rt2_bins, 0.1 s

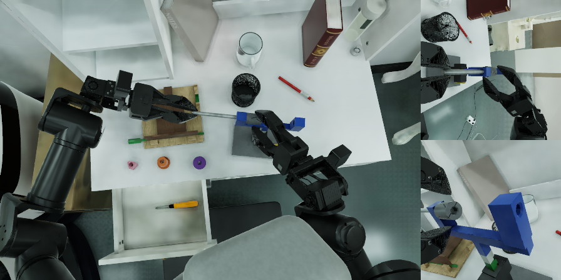R 398 -101 234, 80 41 -44, -53 11 -84, 52. L 438 62 230, -20 -92 -34, -98 21 0, 10. Camera 201 41 1003, 20 -2 -98, -10 -99 0

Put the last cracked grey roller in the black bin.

0 128 128 128 128 128 128 110 128 128 128 128 128 128 255
